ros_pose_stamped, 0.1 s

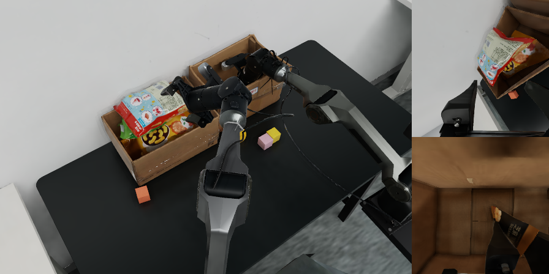R 604 -212 44, 35 1 -94, 4 -100 0, 27. L 485 95 271, 68 35 -64, -52 -38 -77, 98. Camera -139 392 1066, 50 -31 -81, -53 -85 0
right_pose: {position: {x: 0.6040, y: -0.2117, z: 0.0440}, orientation: {x: -0.984, y: -0.021, z: -0.176, w: 0.001}}
right_gripper: {position: 0.0267}
left_pose: {position: {x: 0.4852, y: 0.0953, z: 0.2715}, orientation: {x: -0.796, y: 0.430, z: -0.240, w: 0.352}}
left_gripper: {position: 0.0977}

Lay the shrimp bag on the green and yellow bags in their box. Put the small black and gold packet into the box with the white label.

right_pose: {position: {x: 0.6064, y: -0.2115, z: 0.0492}, orientation: {x: -0.982, y: -0.025, z: -0.185, w: 0.005}}
right_gripper: {position: 0.0042}
left_gripper: {position: 0.0981}
